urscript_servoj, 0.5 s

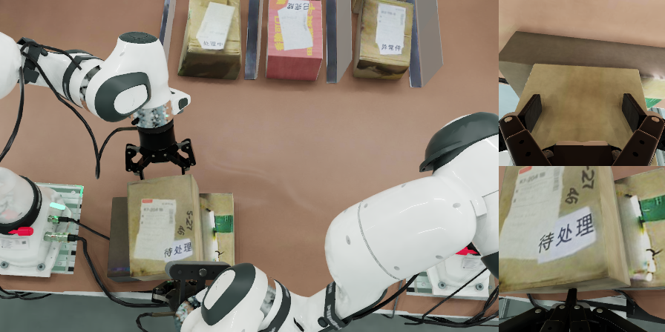R joints 110 26 2 -108 -51 136 149, -164 139 152, 40 39 -83, 7 -91 -40, 0. L joints -70 -11 8 -155 -34 126 -49, 60 186 142, -54 -2 -84, 16 -98 -7, 89. Camera -231 -14 1160, 31 0 -95, 4 -100 1
servoj([1.9244, 0.4581, 0.0281, -1.8799, -0.8835, 2.3683, 2.6021]) # right
rq_move(255) # right
servoj([-1.2153, -0.1971, 0.1457, -2.7112, -0.5988, 2.1918, -0.8626]) # left
rq_move(0) # left

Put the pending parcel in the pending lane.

servoj([1.9011, 0.4351, -0.0063, -1.8259, -0.8426, 2.2650, 2.5057]) # right
servoj([-1.2063, -0.2984, 0.1474, -2.7096, -0.5622, 2.0374, -0.8758]) # left
